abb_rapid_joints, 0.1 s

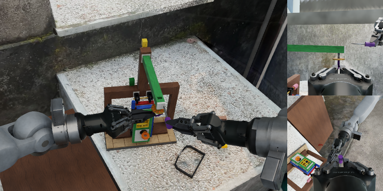R joints -75 -16 61 121 10 28 -27, 434 -122 360, 50 76 -41, -6 50 87, 12. L joints 148 45 -96 -92 -100 -20 37, 527 -93 295, 14 -99 9, -99 -13 1, 6. Camera 2 3 869, 71 -10 -69, -7 -100 7
T_ROB_R: MoveAbsJ [-74.5,-16.0,60.5,121.4,9.8,28.4,-26.9], vmax, fine, tool0;
T_ROB_R: g_MoveTo 12.1;
T_ROB_L: MoveAbsJ [148.0,44.8,-96.5,-91.8,-99.9,-19.5,36.6], vmax, fine, tool0;
T_ROB_L: g_MoveTo 5.7;

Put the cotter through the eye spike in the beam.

T_ROB_R: g_MoveTo 0.0;
T_ROB_L: MoveAbsJ [147.6,44.5,-96.6,-92.1,-100.1,-19.1,36.6], vmax, fine, tool0;
T_ROB_L: g_MoveTo 0.0;
